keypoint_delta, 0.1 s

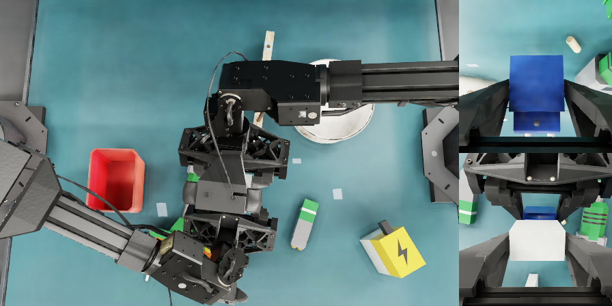R 10 627 82, 4 91 -42, -98 11 15, 45. L 15 733 67, 17 75 64, -98 7 18, 46. Camera 791, 0 98 20, 100 0 0

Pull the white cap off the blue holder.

R501487504480503501506497498 L500500500513499498487501502
